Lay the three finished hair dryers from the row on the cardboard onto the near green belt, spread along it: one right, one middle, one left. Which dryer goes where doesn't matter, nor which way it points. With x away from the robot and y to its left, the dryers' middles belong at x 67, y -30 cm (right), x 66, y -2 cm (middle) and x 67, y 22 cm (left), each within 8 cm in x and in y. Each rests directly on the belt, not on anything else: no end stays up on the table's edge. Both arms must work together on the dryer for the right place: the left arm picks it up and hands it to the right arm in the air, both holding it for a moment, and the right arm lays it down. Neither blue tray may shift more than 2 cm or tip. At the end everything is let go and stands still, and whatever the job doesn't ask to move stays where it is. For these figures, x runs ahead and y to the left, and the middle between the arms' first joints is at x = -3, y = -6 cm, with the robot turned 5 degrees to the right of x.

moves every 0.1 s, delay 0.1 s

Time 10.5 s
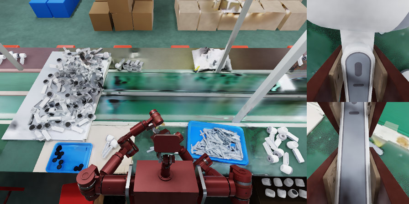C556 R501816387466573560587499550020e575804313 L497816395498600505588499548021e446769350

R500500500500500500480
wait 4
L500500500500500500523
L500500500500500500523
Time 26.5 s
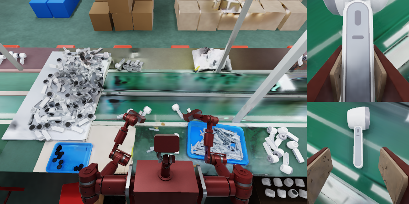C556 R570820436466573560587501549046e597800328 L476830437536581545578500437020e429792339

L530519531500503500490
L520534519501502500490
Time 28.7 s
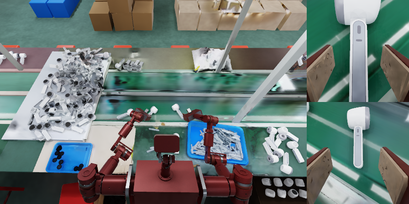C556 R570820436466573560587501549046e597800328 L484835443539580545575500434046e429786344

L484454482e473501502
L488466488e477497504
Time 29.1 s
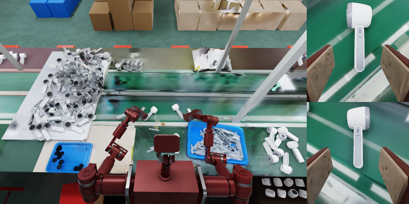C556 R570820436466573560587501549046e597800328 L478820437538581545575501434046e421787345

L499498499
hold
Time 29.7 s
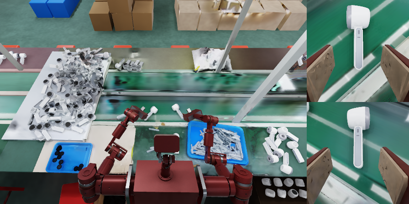C556 R570820436466573560587501549046e597800328 L479819437539580545575501434046e421787345

hold
hold
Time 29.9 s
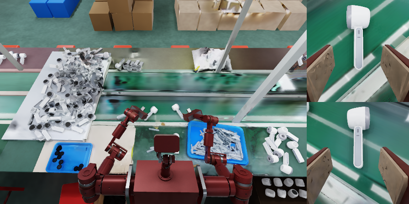C556 R570820436466573560587501549046e597800328 L479819437539580545575501434046e421787345

hold
hold
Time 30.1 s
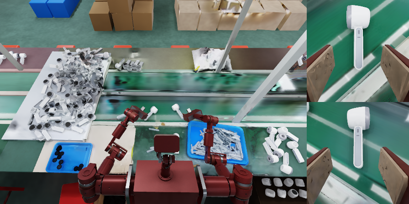C556 R570820436466573560587501549046e597800328 L479819437539580545575501434046e421787345

hold
hold
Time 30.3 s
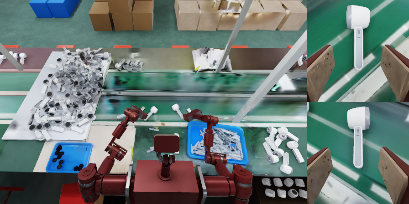C556 R570820436466573560587501549046e597800328 L479819437539580545575501434046e421787345

hold
hold
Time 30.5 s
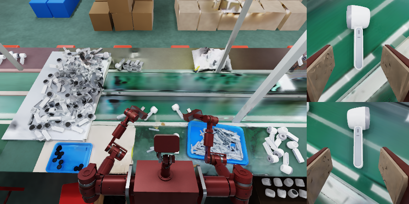C556 R570820436466573560587501549046e597800328 L479819437539580545575501434046e421787345

done
